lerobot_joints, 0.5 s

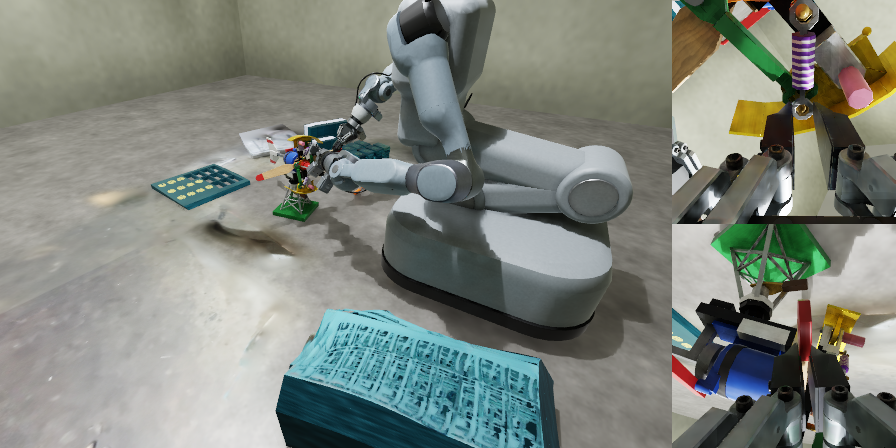R joints -5 28 -69 122 -128 30 -11, 379 -68 266, 41 50 -76, -87 46 -17, 5. L joints 94 -69 -19 -108 -154 23 -5, 396 58 332, 81 -59 -2, 49 65 58, 13. Camera -277 1069 770, 41 -73 -54, -87 -49 1
{"right_j1.pos": -5.0, "right_j2.pos": 27.9, "right_j3.pos": -68.8, "right_j4.pos": 121.6, "right_j5.pos": -128.1, "right_j6.pos": 29.6, "right_j7.pos": -10.5, "right_grip.pos": 5, "left_j1.pos": 93.5, "left_j2.pos": -69.4, "left_j3.pos": -19.4, "left_j4.pos": -108.3, "left_j5.pos": -154.2, "left_j6.pos": 23.4, "left_j7.pos": -4.8, "left_grip.pos": 13}

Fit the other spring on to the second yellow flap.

{"right_j1.pos": -5.0, "right_j2.pos": 27.9, "right_j3.pos": -68.8, "right_j4.pos": 121.6, "right_j5.pos": -128.1, "right_j6.pos": 29.6, "right_j7.pos": -10.5, "right_grip.pos": 0, "left_j1.pos": 95.2, "left_j2.pos": -72.8, "left_j3.pos": -19.5, "left_j4.pos": -114.0, "left_j5.pos": -150.7, "left_j6.pos": 13.4, "left_j7.pos": -7.6, "left_grip.pos": 0}
